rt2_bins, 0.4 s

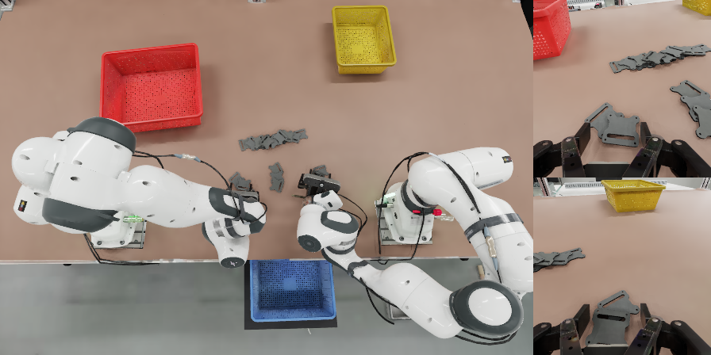R 109 -228 19, 79 -22 -57, -26 -97 2, 66. L 64 70 19, 81 -1 -59, -6 -100 -7, 66. Camera -249 -21 1128, 30 0 -95, -1 -100 0

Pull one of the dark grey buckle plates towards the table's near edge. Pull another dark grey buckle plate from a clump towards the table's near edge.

0 128 128 128 128 128 128 60 128 128 128 128 128 129 58
